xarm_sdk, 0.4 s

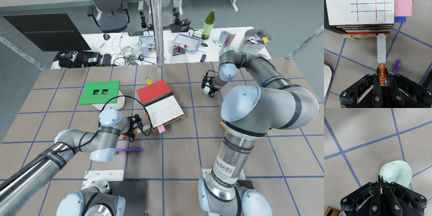R 638 -376 64, 20 -7 -98, 92 -33 21, 3. L 332 181 109, 0 0 -100, -91 -41 0, 21. Camera 181 -34 810, 42 3 -91, -2 -100 -5
right.set_servo_cartesian([638.2, -375.7, 63.6, 168.0, -0.1, 70.2])
right.set_gripper_position(33)
left.set_servo_cartesian([332.4, 180.9, 109.3, 179.9, -0.2, -65.5])
left.set_gripper_position(200)

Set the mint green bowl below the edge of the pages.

right.set_servo_cartesian([599.1, -341.1, 76.4, 169.4, 1.8, 72.2])
right.set_gripper_position(0)
left.set_servo_cartesian([332.3, 180.9, 109.4, 179.9, -0.2, -65.5])
left.set_gripper_position(0)
